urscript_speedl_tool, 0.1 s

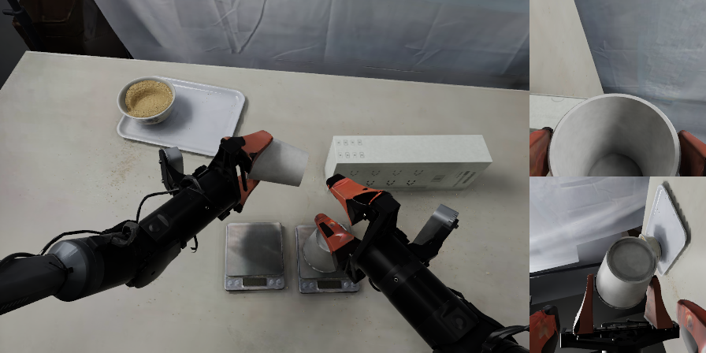R 92 429 204, -54 16 83, -2 98 -21, 84. L -12 451 294, 64 20 74, 16 -98 13, 77. Camera 642, 0 86 50, 100 0 0

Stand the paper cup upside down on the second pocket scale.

speedl(in_tool([0.000, 0.000, 0.000, 0.02, 0.02, -0.01]), a=5) # right
rq_move(41) # right
speedl(in_tool([-0.038, 0.012, -0.015, -0.05, -0.10, -0.19]), a=5) # left
rq_move(64) # left
